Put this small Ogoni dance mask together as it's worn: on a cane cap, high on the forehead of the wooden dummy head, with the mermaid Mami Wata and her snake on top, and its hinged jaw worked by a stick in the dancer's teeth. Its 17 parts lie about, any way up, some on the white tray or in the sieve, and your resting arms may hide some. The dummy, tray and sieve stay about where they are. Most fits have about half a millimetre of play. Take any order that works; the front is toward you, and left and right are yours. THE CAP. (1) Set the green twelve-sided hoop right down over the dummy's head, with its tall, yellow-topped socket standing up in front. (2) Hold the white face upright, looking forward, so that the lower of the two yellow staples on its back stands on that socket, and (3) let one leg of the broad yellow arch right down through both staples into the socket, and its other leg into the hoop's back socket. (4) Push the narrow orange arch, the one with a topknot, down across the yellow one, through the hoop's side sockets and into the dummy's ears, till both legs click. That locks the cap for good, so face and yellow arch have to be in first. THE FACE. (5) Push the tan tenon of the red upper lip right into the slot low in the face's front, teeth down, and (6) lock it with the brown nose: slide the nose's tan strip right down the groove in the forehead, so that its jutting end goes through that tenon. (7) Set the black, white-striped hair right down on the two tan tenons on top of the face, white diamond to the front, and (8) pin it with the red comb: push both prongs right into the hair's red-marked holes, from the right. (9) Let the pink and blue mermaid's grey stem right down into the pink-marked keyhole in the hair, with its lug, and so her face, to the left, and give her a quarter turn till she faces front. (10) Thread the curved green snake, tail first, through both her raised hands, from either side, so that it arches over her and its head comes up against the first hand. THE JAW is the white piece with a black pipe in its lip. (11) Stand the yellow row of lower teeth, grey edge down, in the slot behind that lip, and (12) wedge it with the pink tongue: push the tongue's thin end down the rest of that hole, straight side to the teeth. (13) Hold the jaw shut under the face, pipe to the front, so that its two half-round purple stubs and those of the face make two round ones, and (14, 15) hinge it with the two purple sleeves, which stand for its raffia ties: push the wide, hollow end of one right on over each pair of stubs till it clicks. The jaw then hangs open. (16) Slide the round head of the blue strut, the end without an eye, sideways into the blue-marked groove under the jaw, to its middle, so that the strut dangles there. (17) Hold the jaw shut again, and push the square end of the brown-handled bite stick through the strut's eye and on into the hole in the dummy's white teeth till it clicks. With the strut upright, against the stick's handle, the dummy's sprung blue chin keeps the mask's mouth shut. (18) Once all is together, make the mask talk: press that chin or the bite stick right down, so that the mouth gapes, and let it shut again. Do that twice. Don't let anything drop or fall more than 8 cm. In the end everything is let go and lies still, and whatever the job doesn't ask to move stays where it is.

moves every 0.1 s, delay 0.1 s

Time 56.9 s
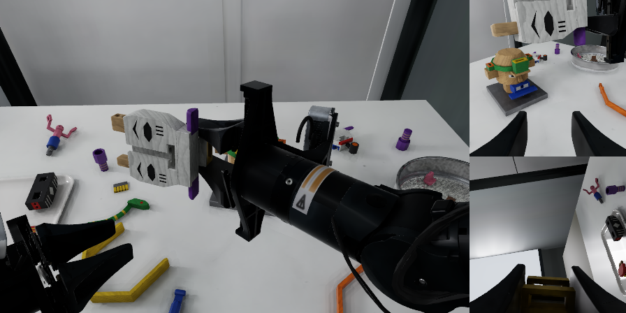C540 R490550318426507567491598480033 L470575300577512562562506422035

R507508491476505506490 L490516499513506521500
R507508489476504506490 L489516499513507521500
R506509488477504506490 L489515499513507521500
R506509487476504506490 L489513499513508520500
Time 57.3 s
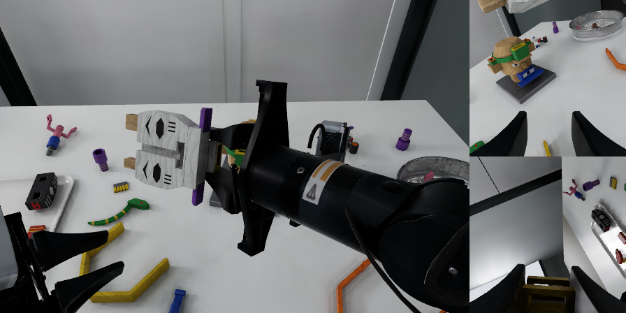C540 R493551317429520568484589458033 L466581299577523559552531420035

R505509486476503507490 L489511500513508520500
R505509485476502507490 L489509501513509520500
R505509484476502507490 L489508501514510520500
R505509483476502506490 L489507502513511520500
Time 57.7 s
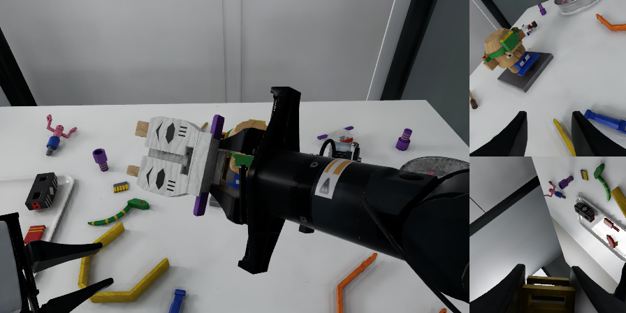C540 R496554314430531564475574437033 L462586298577533555534552422035

R506510483477502506490 L490507502513512519500
R506510482476502506490 L491504502513513518500
R506511482475502507490 L492503502513514517500
R505511481474501508490 L495500502509509511500
